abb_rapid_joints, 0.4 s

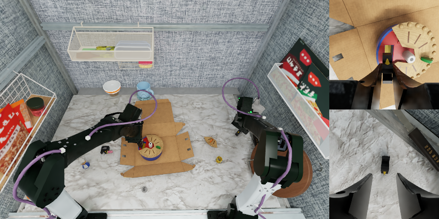R joints -12 104 69 -17 27 31, 415 -456 83, 43 -56 -71, -79 -61 0, 40. L joints -32 98 69 -32 -2 -28, 330 90 101, 44 -23 -87, -11 -97 20, 16. Camera -76 -17 806, 65 -2 -76, -2 -100 1
T_ROB_R: MoveAbsJ [-11.8,104.5,68.9,-17.5,27.1,30.7], vmax, fine, tool0;
T_ROB_R: g_MoveTo 40.2;
T_ROB_L: MoveAbsJ [-32.3,97.6,69.5,-32.5,-2.2,-27.7], vmax, fine, tool0;
T_ROB_L: g_MoveTo 16.3;

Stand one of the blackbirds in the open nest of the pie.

T_ROB_R: g_MoveTo 40.0;
T_ROB_L: MoveAbsJ [-32.2,97.3,68.4,-28.2,0.9,-26.8], vmax, fine, tool0;
T_ROB_L: g_MoveTo 0.0;
